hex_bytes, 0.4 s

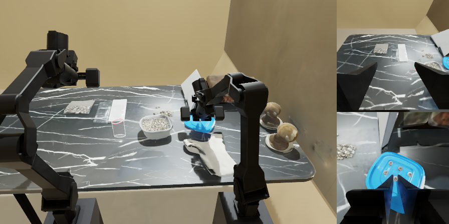R 144 646 865, -1 83 56, 100 0 2, 7. L -327 397 749, -5 66 75, 100 1 5, 86. Camera 675, 0 57 82, 100 0 0

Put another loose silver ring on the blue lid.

8047F780180C8097FBCAB800800800800800800000
